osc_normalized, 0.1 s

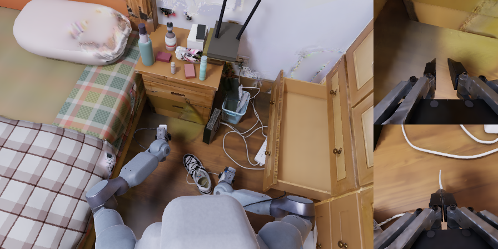R 419 -245 50, 56 -28 -78, -48 -88 -3, 3. L 659 133 150, 67 -3 -74, -4 -100 0, 20. Camera 27 38 1448, 47 -3 -88, -5 -100 1

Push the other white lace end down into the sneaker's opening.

[-0.008, 0.029, 0.074, 0.034, 0.024, 0.086, 1.00, 0.000, 0.000, 0.000, 0.000, 0.000, 0.000, 0.61]
